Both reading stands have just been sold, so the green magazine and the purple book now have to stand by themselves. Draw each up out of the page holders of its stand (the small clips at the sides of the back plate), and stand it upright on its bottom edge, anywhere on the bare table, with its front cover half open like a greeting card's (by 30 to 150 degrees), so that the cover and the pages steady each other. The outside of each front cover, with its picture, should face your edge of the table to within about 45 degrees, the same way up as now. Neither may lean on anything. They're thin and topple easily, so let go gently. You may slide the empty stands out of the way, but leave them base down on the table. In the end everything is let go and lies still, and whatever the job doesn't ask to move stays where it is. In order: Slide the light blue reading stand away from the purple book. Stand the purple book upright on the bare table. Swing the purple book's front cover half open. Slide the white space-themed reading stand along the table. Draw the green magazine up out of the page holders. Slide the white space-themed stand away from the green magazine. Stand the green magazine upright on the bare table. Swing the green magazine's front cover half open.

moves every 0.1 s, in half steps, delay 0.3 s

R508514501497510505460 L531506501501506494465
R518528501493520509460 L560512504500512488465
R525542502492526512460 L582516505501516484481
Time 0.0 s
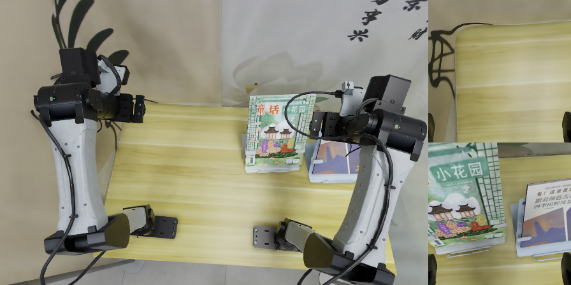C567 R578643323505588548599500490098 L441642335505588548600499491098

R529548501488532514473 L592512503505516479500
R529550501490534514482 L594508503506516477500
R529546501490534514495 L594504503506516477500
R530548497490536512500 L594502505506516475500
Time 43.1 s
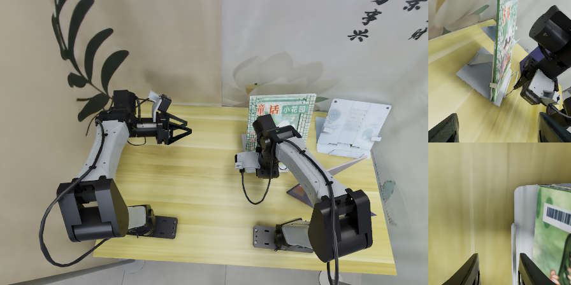C567 R542701307499600493499507600032 L482664331594529516531439427061

R497494517510494498500
R498494514508496499500
R500494510506498499500
R499496508
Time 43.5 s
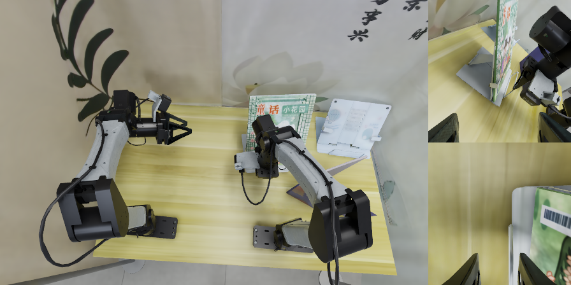C567 R542701308499600495497505600032 L482664331594529516531439427061

R499496504
R498498502
hold
hold
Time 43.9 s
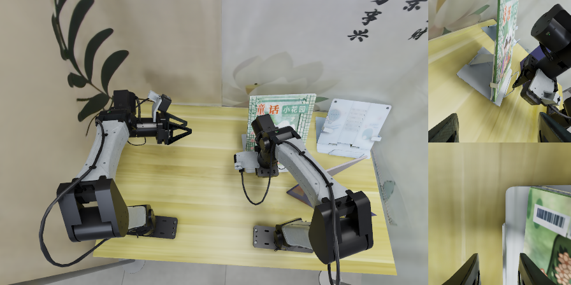C567 R542701309500600498496502600032 L482664331594529516531439427061

hold
R500514502
R501526504
R503536504
R504542497
R504542497
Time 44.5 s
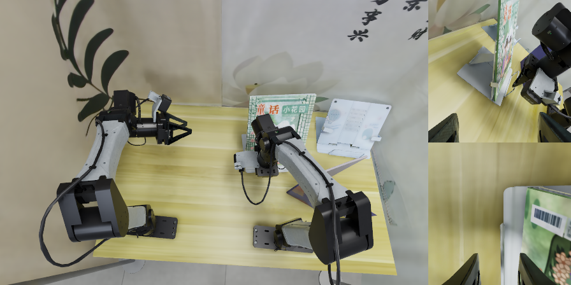C567 R542701310500600499495501600032 L482664331594530516532439427061

R506538499
R506536499
R506534497
R505536495
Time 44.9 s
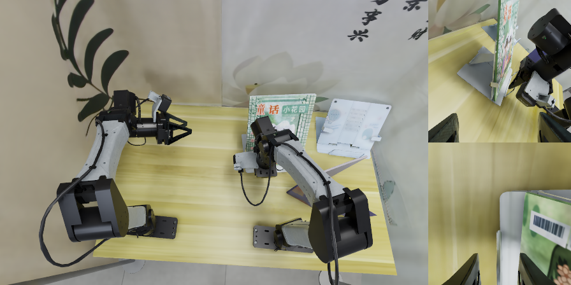C567 R542705310500600500495500600032 L482664331594530516532439427061

R507532493494502499500
R507526493494502499500
R507520493494502499500
R505518493494502499500
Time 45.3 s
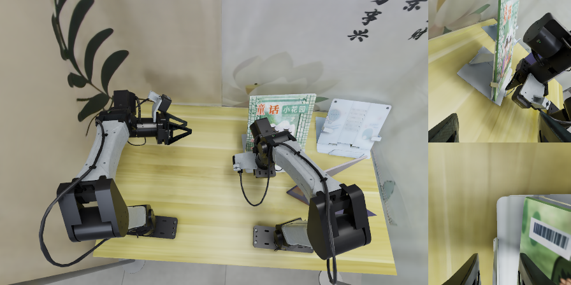C567 R542708311499600501495499600032 L482664331594530516532439427061

R507518491494502499500
R507514491494502499500
R505508493
R502502498
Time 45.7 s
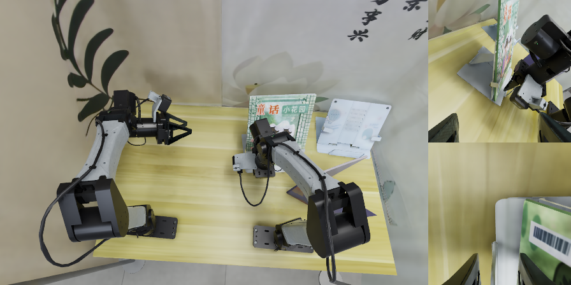C567 R542709311499600501495499600032 L482664331594530516532439427061

hold
hold
R500500498498500500468 L506502501
R500500498498500500468 L511502502
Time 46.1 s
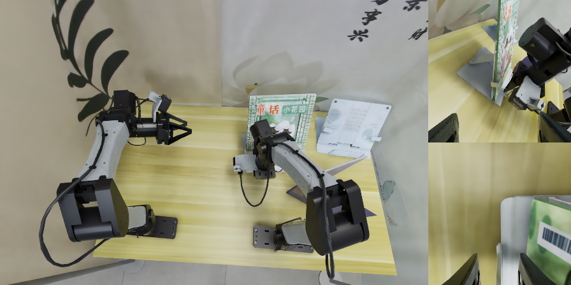C567 R542710310500600499495501600032 L482664331594530516532439427061

R498500498500500500487 L514504502
L515500506
R482492489498494500500 L515500506
R466486481498488500500 L513500508
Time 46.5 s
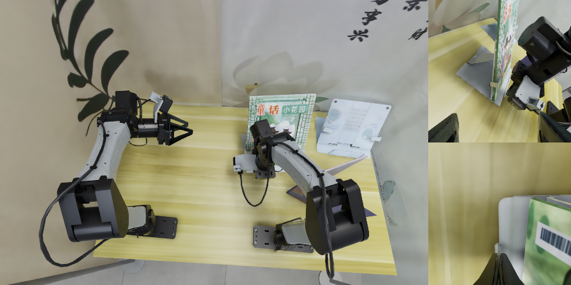C567 R542711311500600499495501600003 L483665331594530515531438428061

R444486471498478500498 L512500510
R425486464500468500498 L512500510
R443486475502476500498 L508498511
R448486480502480502498 L508496509
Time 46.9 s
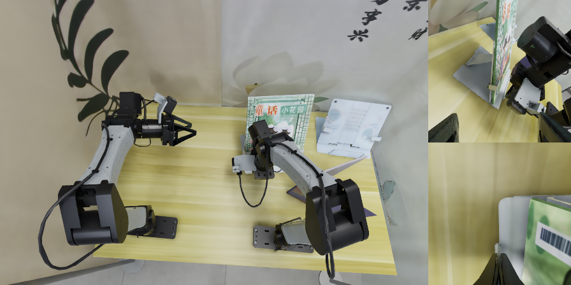C567 R540711309500600498493502600003 L485666331594530515531438428061

R453486485504484501498 L506496509
R449486486504482501498 L507498505
R449486488504482501498 L505498505
R457490495505486503498 L505496505
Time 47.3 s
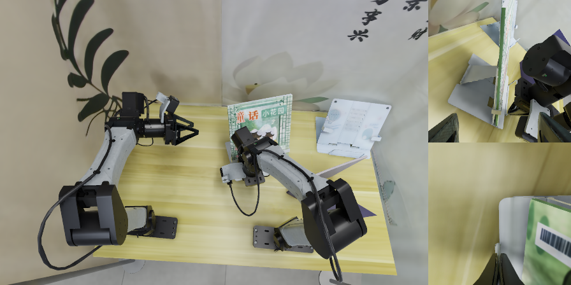C567 R531711304501600497478504598003 L487666332594530515531438428061

R464492502505490503498 L505496505
R466494504505490503498 L505496505
R466494504505490503498 L503496506
R466494506505490503498 L503496506
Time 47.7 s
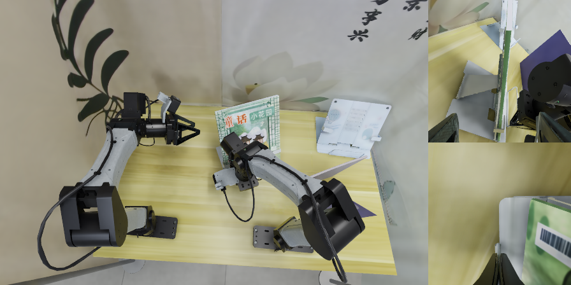C567 R526711301502600496470504595003 L488666332594530515531438428061

R466496504505490503498 L503498504
R466498504507490503498 L503498504
R470498505507492503498 L503498504
R475498506505494503498 L501496504
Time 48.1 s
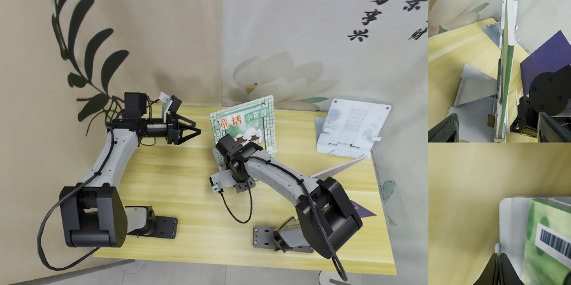C567 R523711300502600496466504594003 L488667332594530515531438428061

R481498509505496503498 L501496504
R481498509505498503498 L501496504
R481498509505498503498 L501496504
R481498509505496503498
